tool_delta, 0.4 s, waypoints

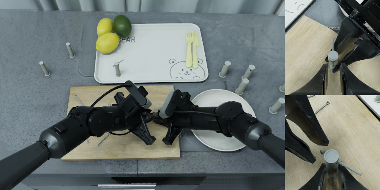R 39 666 320, -72 62 31, 38 -2 92, 13. L 14 626 308, 58 71 40, 56 1 -83, 12. Camera 705, 0 86 51, 100 1 0

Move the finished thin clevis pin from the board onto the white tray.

R544533500499500500487 L479483455501500497500
